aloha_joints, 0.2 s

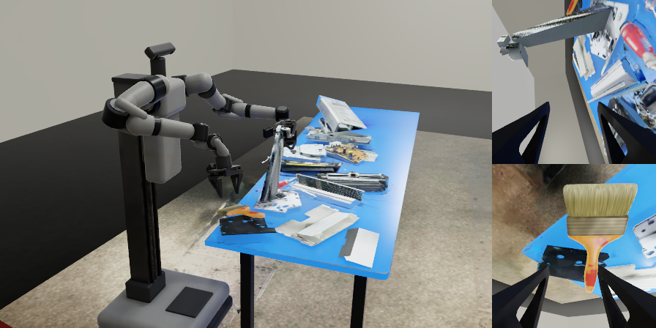R joints -35 83 -48 -140 -46 -1 -73, 423 -229 111, 24 -18 -95, 60 80 1, 63. L joints -8 55 2 -95 -49 -67 -1, 522 226 180, 44 -86 -25, -4 26 -96, 63. Torso joints 589. Base. Camera 1075 -1769 830, -33 88 -34, 93 36 0
[-0.141, 0.964, 0.040, -1.658, -0.855, -1.168, -0.016, 0.70, -0.604, 1.443, -0.839, -2.435, -0.798, -0.025, -1.271, 0.70, 0.589, 0.000, 0.000, 0.000]

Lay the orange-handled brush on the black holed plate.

[-0.141, 0.964, 0.040, -1.658, -0.855, -1.168, -0.016, 0.70, -0.604, 1.443, -0.839, -2.434, -0.798, -0.025, -1.271, 0.70, 0.589, 0.009, 0.004, 0.000]
